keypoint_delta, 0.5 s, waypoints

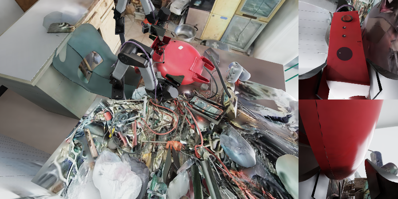R 192 729 509, 49 7 87, 21 -98 -4, 61. L 68 664 761, -31 7 -95, -13 98 11, 58. Camera 810, 0 89 45, 100 0 0

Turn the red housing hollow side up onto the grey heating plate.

R500500504500493500497507501 L500500500505461496495541505
